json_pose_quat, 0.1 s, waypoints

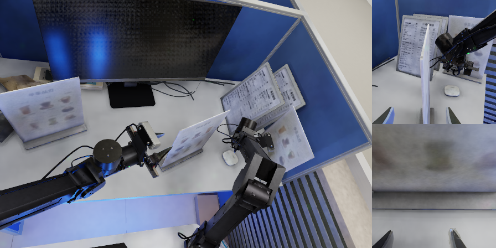R 324 -619 84, 1 -78 -63, -100 1 -3, 49. L 289 -175 270, 38 -92 -3, -92 -39 6, 45. Camera 10 -7 878, 46 -33 -82, -15 -94 30
{"right": {"position": [0.324, -0.619, 0.084], "rotation": [0.296, 0.630, -0.647, 0.312], "gripper": 0.049}, "left": {"position": [0.289, -0.175, 0.270], "rotation": [0.402, 0.608, -0.381, 0.568], "gripper": 0.045}}

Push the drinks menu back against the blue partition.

{"right": {"position": [0.301, -0.631, 0.020], "rotation": [0.296, 0.639, -0.647, 0.292], "gripper": 0.050}, "left": {"position": [0.289, -0.174, 0.271], "rotation": [0.397, 0.607, -0.383, 0.572], "gripper": 0.046}}
